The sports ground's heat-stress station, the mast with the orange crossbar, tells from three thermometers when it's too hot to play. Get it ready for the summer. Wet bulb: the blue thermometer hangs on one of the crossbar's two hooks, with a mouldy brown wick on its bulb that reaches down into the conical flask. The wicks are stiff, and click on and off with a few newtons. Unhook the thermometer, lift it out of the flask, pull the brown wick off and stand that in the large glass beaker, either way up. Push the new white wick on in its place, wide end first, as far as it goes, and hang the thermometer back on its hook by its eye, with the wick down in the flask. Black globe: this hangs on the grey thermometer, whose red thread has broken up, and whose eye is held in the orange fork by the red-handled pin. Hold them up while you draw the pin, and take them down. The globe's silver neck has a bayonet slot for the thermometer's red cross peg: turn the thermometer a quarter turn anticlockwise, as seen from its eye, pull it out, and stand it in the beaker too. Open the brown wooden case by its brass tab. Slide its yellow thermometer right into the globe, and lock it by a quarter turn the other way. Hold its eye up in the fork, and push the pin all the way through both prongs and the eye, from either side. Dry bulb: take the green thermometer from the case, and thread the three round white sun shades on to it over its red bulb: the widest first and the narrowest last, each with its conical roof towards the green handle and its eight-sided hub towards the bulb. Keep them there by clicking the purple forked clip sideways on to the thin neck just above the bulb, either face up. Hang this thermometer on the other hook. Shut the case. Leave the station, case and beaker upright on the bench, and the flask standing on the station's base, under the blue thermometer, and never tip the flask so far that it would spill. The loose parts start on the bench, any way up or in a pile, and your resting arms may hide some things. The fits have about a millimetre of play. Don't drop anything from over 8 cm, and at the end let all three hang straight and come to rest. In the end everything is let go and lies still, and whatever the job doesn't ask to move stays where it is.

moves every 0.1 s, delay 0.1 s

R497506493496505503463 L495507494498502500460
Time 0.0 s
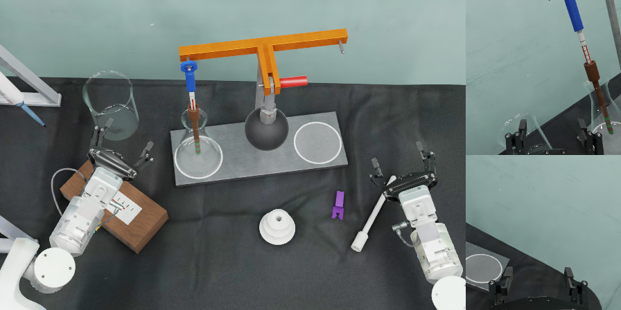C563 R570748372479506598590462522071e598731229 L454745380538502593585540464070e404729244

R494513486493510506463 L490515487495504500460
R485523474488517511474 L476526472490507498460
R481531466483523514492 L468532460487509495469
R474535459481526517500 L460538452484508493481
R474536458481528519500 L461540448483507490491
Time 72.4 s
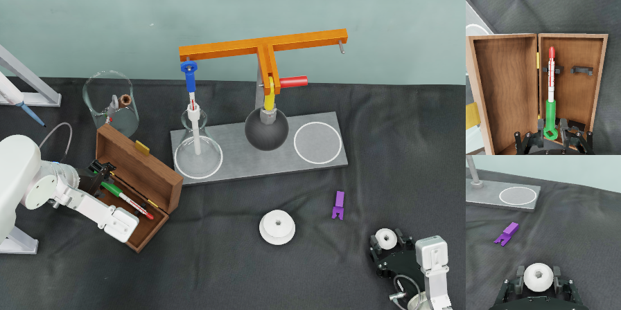C563 R569783346474537589596500528040e607725218 L439775367526590534446543428023e396692274

R500501500500500500512
hold
hold
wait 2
R502497492
R504494485
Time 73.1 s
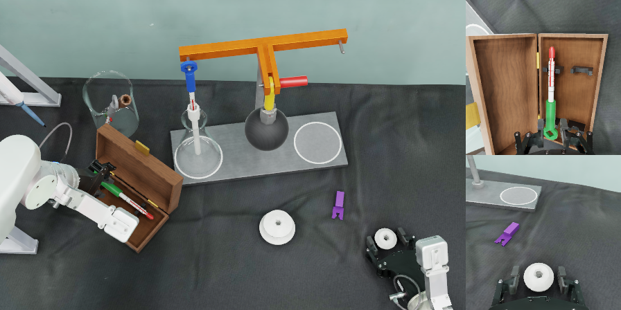C563 R569783346474536589596500528053e607724217 L439775367526590534446543428023e396692274

R507491478500500500514
R508489476500500500514
R487485480500501500509
R465482486500502500500
R442485494500502501500
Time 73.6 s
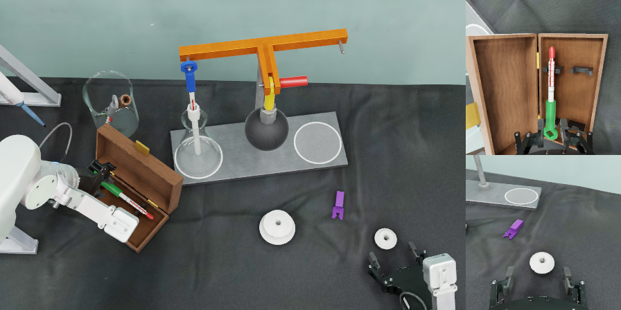C563 R566776337476536590597499526066e609722211 L439775367526590534446543428023e396692274

R433492501500503501500
R427492505501503502500
R427490507501503502500
R428492509501503502500
R429493512501503502500
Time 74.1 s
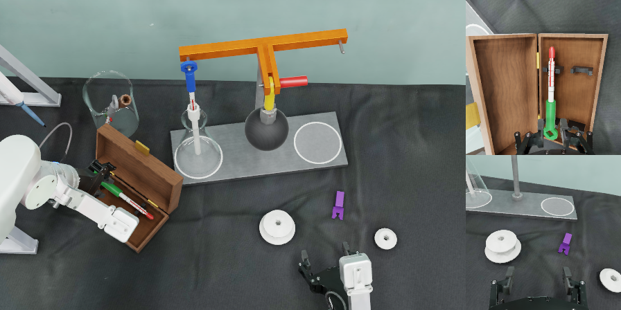C563 R533773338482536591598499520066e595733215 L439775367526590534446543428023e396692274

R455501517
R480506521
R498505515
R499500506
hold
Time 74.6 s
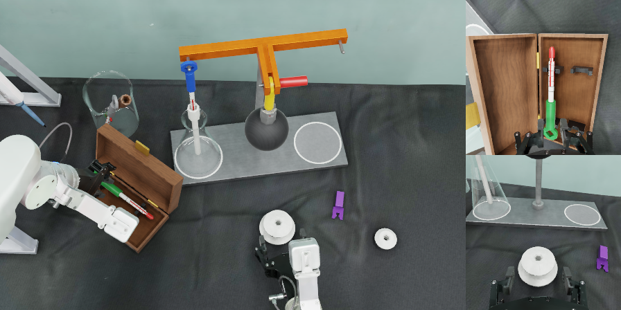C563 R521775344483536592598500518066e583739223 L439775367526590534446543428023e396692274

hold
hold
R498503510
R497507519
R497506519
R497504515499499500500
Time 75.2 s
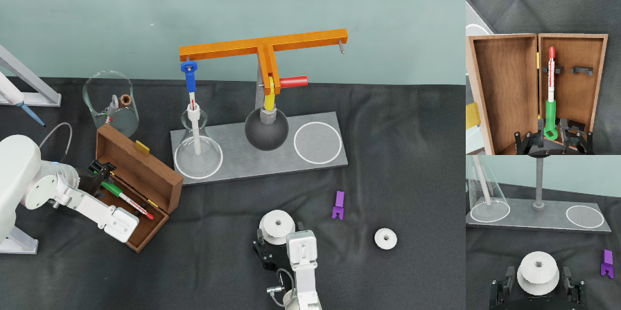C563 R521777349483536592598500518066e581740226 L439775367526590534446543428023e396692274

R498502510
R500501507
R500501503500501500474
R500501501500501500474
R500500500500500500482
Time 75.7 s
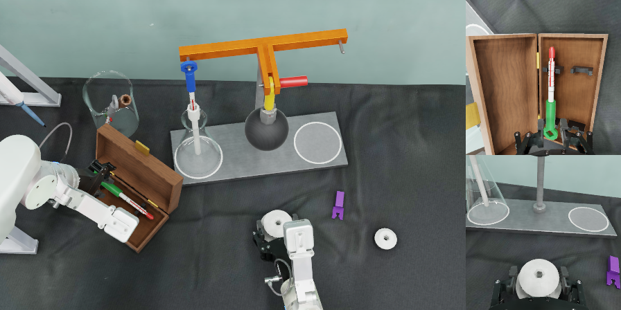C563 R520778352482537591598500519053e580740229 L439775367526590534446543428023e396692274

R501500500500500500489
R501500500500500500489
R501500500500500500489
R505490498
R510481496
R527483490
R542491485500501500490
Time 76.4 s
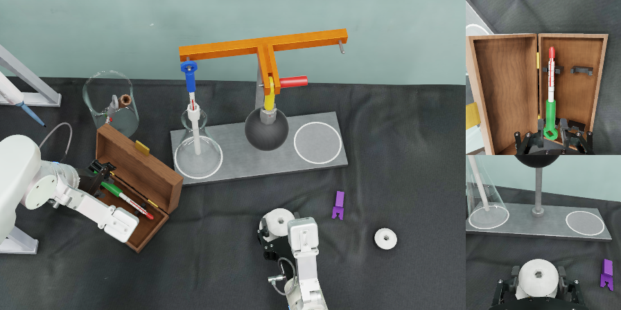C563 R522773350482536591598501519053e583739227 L439775367526590534446543428023e396692274

R554508479
R557517477
R543526482
R526527489
R510521495
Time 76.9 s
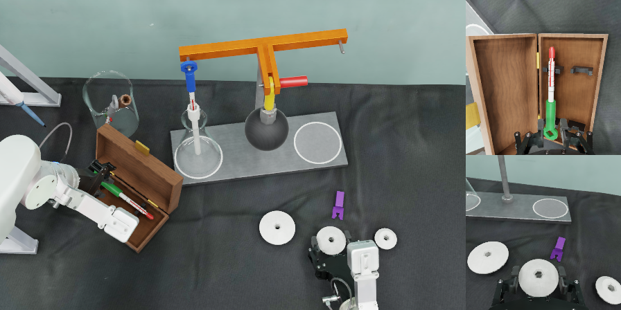C563 R545779343482536592598501519053e596733217 L439775367526590534446543428023e396692274

R504516497
R500508499500500500515
R498504499500500500515
R499500500500500500512
hold
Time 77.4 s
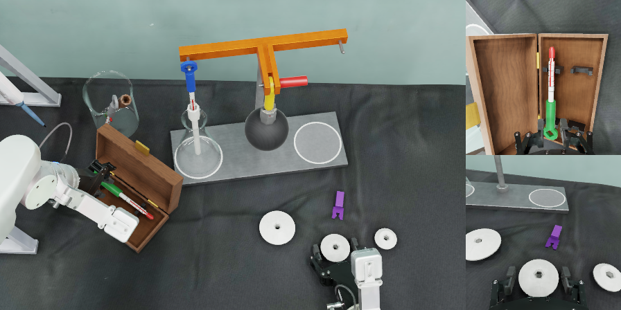C563 R546783342483537592598500518065e596733216 L439775367526590534446543428023e396692274

hold
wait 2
R501498492
R502495484
R505491477
R506488475
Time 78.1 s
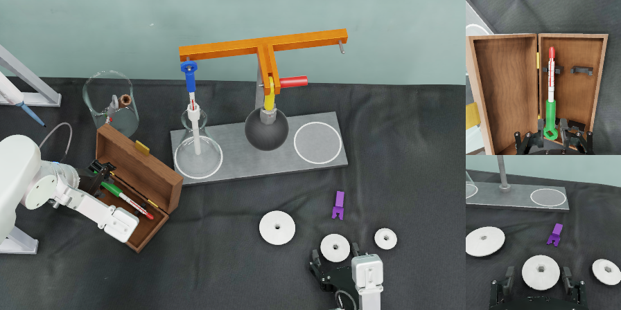C563 R546781338483537591598500518066e597733214 L439775367526590534446543428023e396692274

R487485484500503500500
R468484492500505500500
R443489505501507502500
R435497514502508501500
R443504520501506502500
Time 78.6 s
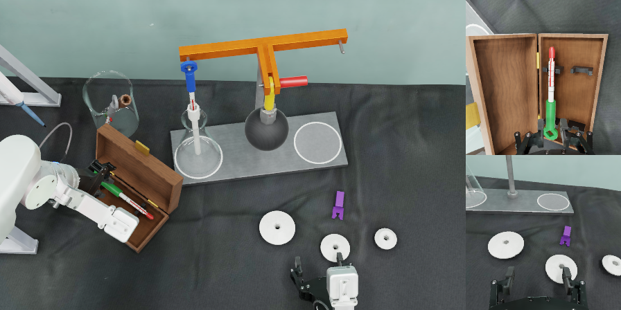C563 R531776335493536593600499508066e589736213 L439775367526590534446543428023e396692274

R460507523501504502500
R483509522
R493509519
R499506511
R500501505
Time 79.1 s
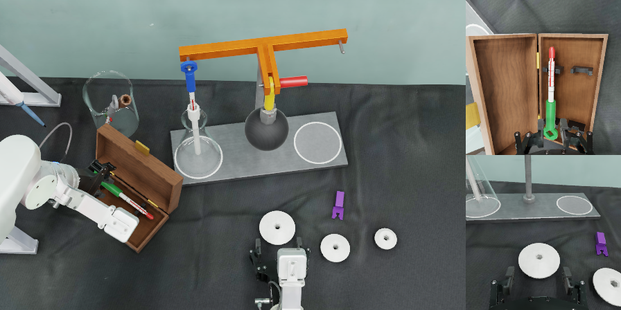C563 R520780343496535594600500504066e574742221 L439775367526590534446543428023e396692274

hold
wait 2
R500500500500500500494
R500500500500500500494
R500500500500500500495
hold
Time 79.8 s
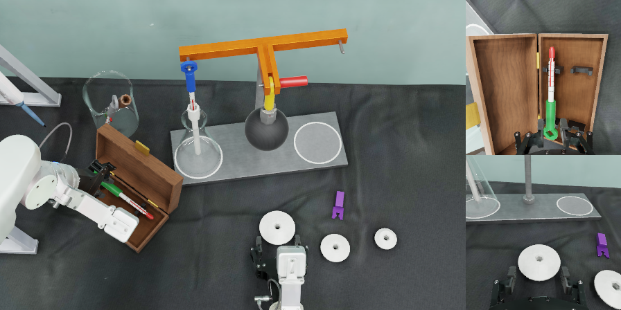C563 R520780343496535594600500504061e574742222 L439775367526590534446543428023e396692274

hold
hold
hold
R500500502499502500510
R500501504499504500510
R500501506500503500507
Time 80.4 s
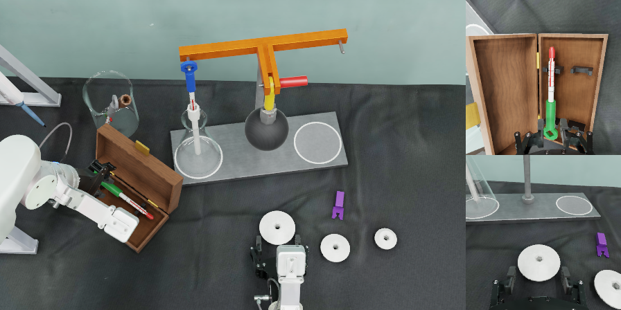C563 R520780344498536593600500503065e573743222 L439775367526590534446543428023e396692274

R500502507
R501504514 L503509504
R500506520 L506518507501500500500
R500504517 L507521505
R500502510 L506518503
